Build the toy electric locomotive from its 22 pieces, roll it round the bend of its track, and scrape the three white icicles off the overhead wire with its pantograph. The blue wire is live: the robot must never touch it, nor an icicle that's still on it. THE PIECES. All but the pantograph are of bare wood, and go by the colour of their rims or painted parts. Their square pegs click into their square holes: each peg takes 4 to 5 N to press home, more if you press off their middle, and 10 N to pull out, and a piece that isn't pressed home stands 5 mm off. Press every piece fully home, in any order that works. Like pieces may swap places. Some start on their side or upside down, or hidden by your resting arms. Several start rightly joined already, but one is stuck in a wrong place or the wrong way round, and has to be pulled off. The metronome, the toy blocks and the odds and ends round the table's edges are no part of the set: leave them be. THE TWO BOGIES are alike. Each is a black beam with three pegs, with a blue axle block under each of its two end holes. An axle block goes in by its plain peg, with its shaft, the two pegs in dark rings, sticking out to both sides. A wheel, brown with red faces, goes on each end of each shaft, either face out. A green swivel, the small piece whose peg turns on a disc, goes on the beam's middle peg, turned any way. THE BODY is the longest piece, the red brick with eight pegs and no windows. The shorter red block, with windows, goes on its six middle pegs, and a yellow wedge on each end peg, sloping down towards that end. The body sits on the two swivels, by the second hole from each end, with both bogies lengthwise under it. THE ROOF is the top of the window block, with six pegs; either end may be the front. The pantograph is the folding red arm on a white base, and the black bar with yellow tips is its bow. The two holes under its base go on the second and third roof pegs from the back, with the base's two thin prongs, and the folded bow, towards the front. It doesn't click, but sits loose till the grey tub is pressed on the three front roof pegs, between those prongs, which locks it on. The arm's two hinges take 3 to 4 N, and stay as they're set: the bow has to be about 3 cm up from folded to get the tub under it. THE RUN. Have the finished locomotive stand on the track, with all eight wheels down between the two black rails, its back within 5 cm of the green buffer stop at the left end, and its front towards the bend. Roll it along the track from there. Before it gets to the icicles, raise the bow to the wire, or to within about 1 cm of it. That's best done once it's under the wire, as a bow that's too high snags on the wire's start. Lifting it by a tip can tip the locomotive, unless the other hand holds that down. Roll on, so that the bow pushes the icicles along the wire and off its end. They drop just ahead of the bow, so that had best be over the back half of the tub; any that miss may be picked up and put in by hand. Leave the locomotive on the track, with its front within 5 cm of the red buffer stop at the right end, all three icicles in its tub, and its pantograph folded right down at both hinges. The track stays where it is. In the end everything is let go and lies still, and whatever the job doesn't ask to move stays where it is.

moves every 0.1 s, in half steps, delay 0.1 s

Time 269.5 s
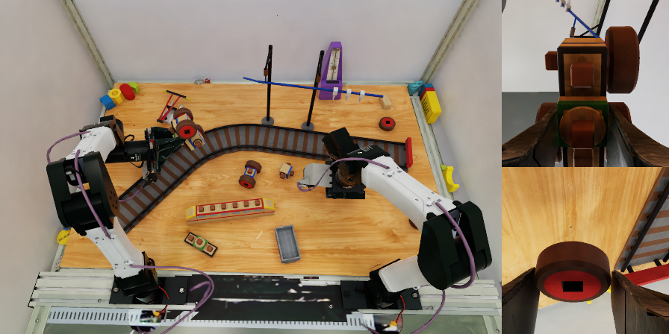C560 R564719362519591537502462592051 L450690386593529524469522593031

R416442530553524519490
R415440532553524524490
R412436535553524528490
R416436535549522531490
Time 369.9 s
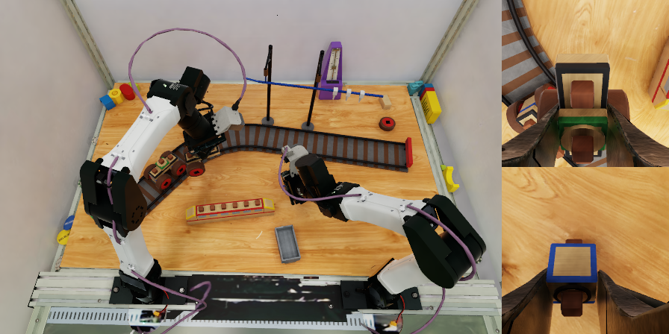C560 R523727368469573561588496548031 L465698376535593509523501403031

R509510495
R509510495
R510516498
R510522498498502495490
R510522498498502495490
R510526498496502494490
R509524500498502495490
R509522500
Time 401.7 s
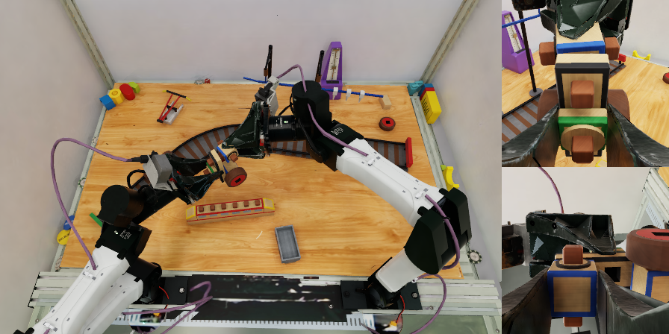C560 R480654355402521498521597511031 L479660342584472547550503413031

R501494498503504504490 L504502495
R502494496503504504490 L504502495
R502494496503504504490 L504502495
R502494496503504504490 L504504495
R502494496503504504490 L504502495
R502496496501508507490 L504502495
R503498495499514511490 L504502495
R504502493497516514490 L504504495
R504502491497518516490 L503502495
R504502493495518515490 L502500496
R503502495495518515490
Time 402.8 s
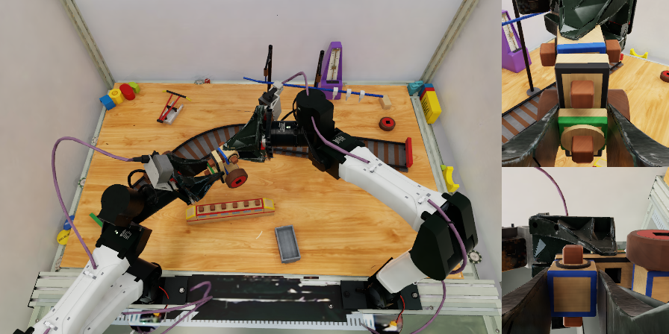C560 R481655355401517503517598508031 L480660342585473546548504412031

R502502496496516512490
R502500496498512508490
R497500487500504504490 L500502500
R493504479500498504490 L502508501497500501490
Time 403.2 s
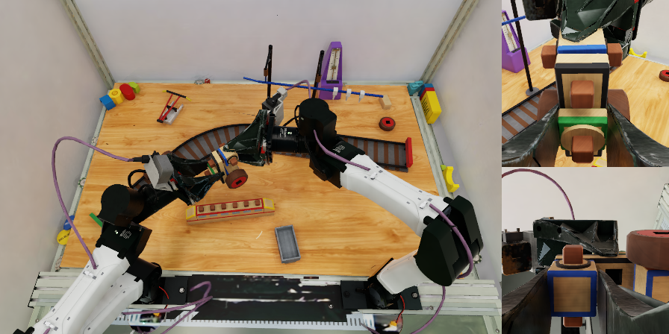C560 R481655354401513508514599505031 L480660342585473545548504412031

R493504479 L503508499
R491506473499496502490 L504510500
R489506468499492502490 L504514500495502502490
R487508463499490502490 L504516500495502502490
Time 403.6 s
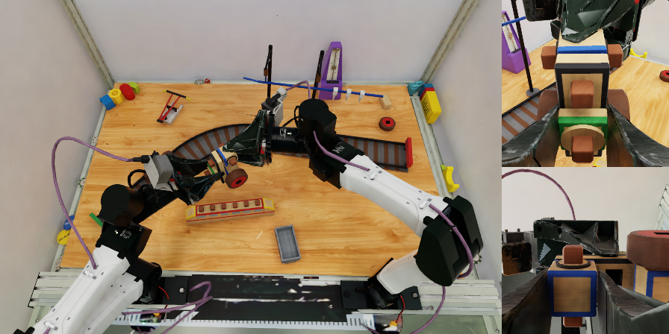C560 R481655354401513508513599505031 L480660342585472545548504412031

R485508457497488501490 L506518501492502503490
R484510452497486501490 L506520501492502503490
R481512448497484501490 L508522502491502505490
R482512446497482501490 L508524502489502504490
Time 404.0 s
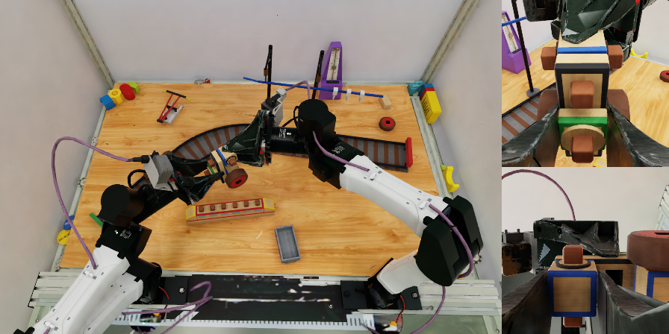C560 R481655354401513508513599506031 L480660342585472545548504412031

R484512447497482501490 L508524502489502504490
R485512448497482501490 L508524502489502504490
R485512448497482501490 L508524502491502505490
R485512448497482501490 L508524502491502505490
R485512448497482501490 L508524502491502505490
R485512448497482501490 L508524502489502504490
R485512448497482501490 L509524500491504505490
R485512448497482501490 L509524500491504505490
R489510459497486501490 L506520501492502503490
R494508468499490502490 L504516500495502502490
R494506475499494502490 L504512500
R494506475499494502490 L504512500
R497506479499496502490 L503510499497502501490
R498504486499498502490 L503508499
R500502491501500503490 L503504499498500499490
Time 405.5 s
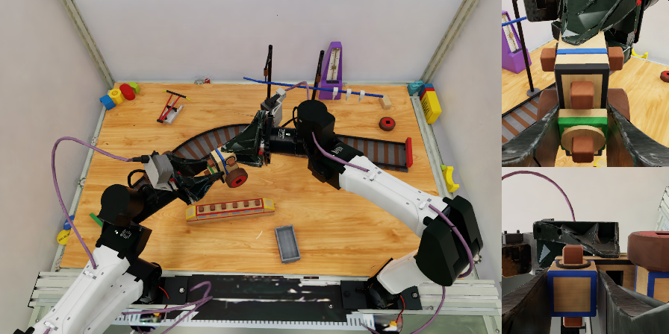C560 R480655354401513509513599506031 L480660342585472546548504413031

R503502495501502503490 L501502498
R504502497501504503490 L501500498501500498490
R504502497501504503522
R504502497501504503522
R504502497501504503519
R507502499 L495498506499494497490
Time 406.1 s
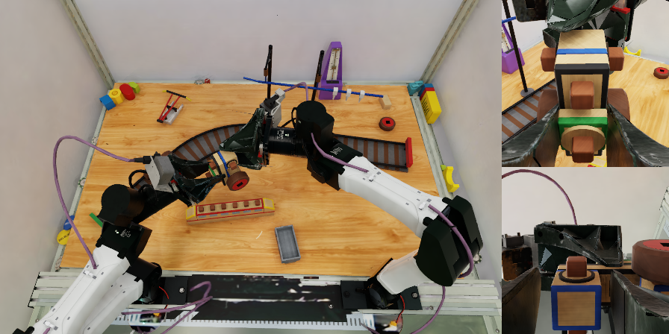C560 R480655353401512509513599505051 L481661340587473542545505411031

R508504502 L493498510499492497490
R509504500 L493498510499492497490
R508504497 L492498512499492497490
R508504497 L492498512499492497490
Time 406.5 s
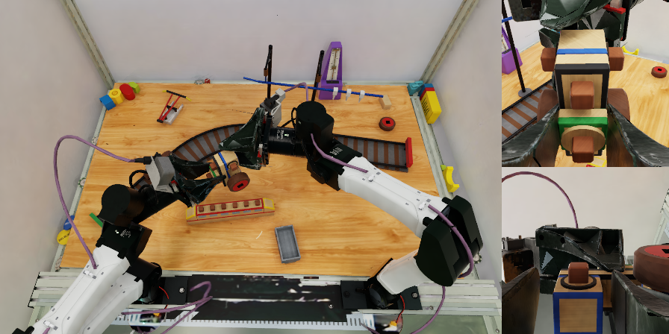C560 R480654354401512510513599505051 L481661340587473541544505410031

R508504497 L492498512499492497490
R508504497 L493498510499492497490
R508504497 L493496510499492497490
R508504497 L493498510499492497490
R508504497 L493498510499492497490
R508498497 L493498510499492497490
R507492499 L493498510499492497490
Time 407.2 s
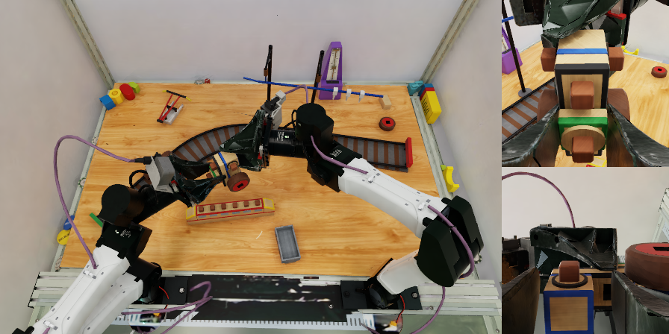C560 R480656353401513510513599505051 L481661340587473541544505410031

R504492500 L493498510499492497490
R504494502 L493498510499492497490
R504496502 L495498506499494497490
R504496502 L496498503
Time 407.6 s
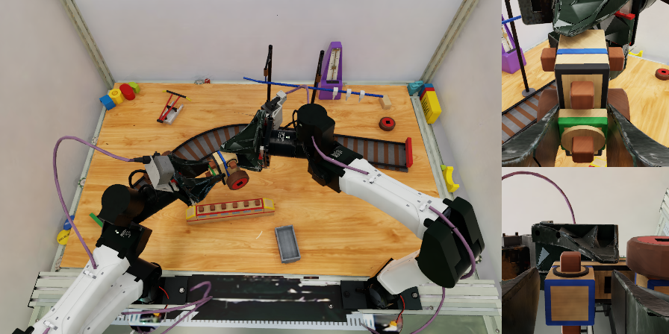C560 R480655353401512510513599505051 L481660341586473544546504412031

R504496502
R504496502
R504496502
R504496502
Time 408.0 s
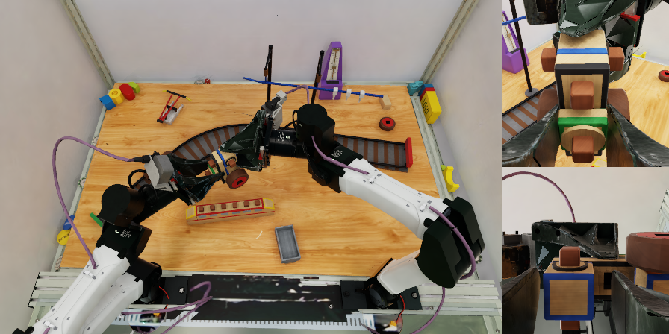C560 R480655353401512510513599505051 L480660342585472545548504412031

R504496502
hold
hold
hold
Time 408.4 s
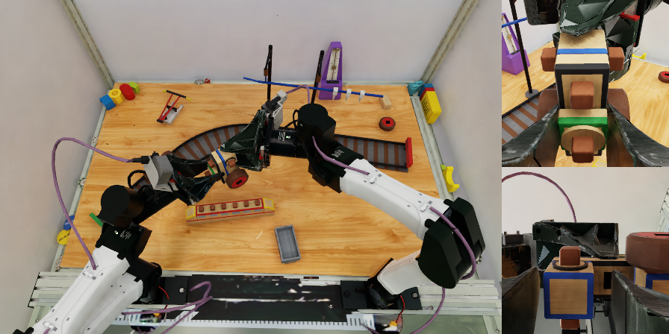C560 R480655353401512510512599505051 L480660341585472545548504412031

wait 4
R514500498
R529500494
R554500495503500499500
R570500494504502500500
R576504513513506495500
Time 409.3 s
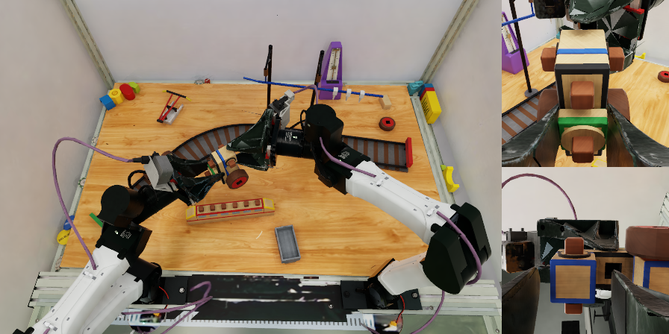C560 R485654354401511513512599506051 L480660341585472545548504412031

R574514527523510489500
R555520529524510487500
R554532535526512484500 L495510496495502502490
R557538539528514480500 L491516491489506504490
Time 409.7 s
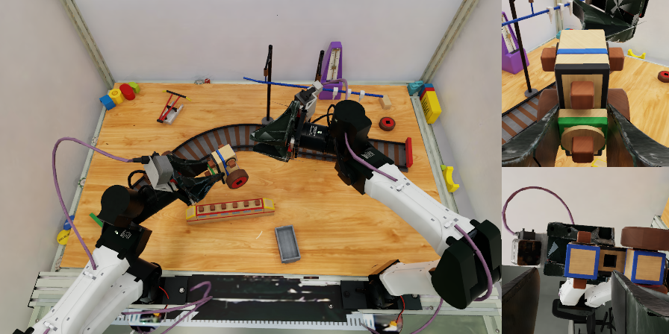C560 R497651359403509523512598516051 L480660341585472545548503412031

R549536533522512482500 L489518490489506504490
R556532536526514479500 L501530494479512507490
R558532535527514477500 L512536493471518510490
R548532528523512480500 L516534495471518510490
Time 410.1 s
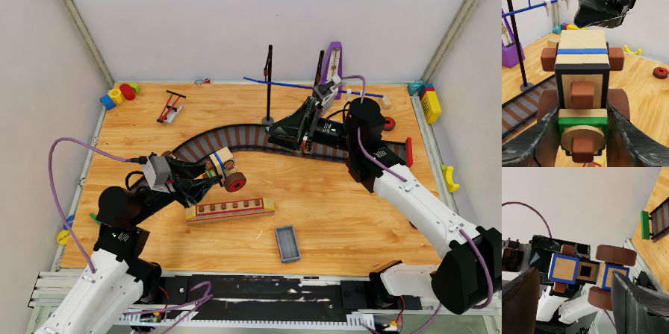C560 R506652365406510533520594527051 L479662340586475544546500411031

R559532534525516477525 L521534497466520510490
R560536532526516475525 L522522495465520507490
R551532527522514477518 L519506494475518506490
R563532531523516476500 L521506493471518506490
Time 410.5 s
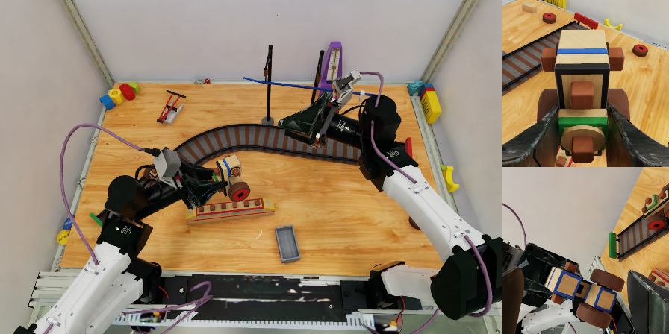C560 R516653371411512545530588537075 L482669341590487541540485409031

R565534532524518474500 L524510492468520506490
R556534527519514476500 L521504493473518505490
R565534527520516474500 L525510490471522506490
R567534526520518472500 L526514488468522506490
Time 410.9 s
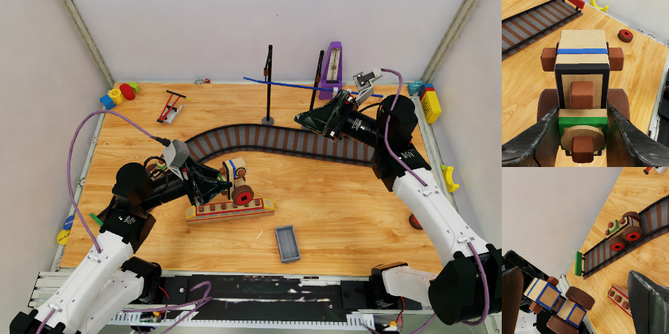C560 R526653376418513555542579544076 L484673342592496538536472411031

R556534521517514475500 L524506487473520505490
R565534521518516473500 L527504486471522504490
R568532520519518469500 L527508486467522504490
R560534518513516473500 L525500486472520502490
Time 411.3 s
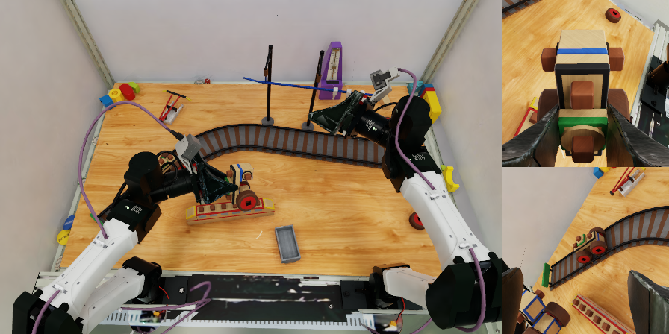C560 R536654379425513565554569548076 L488677342595506532532458415031

R568534516514518471500 L527502486470522503490
R571534515515518469500 L528506485466522501490
R562534515511516472500 L523498485473522500490
R571534515511518470500 L525504486468522502490
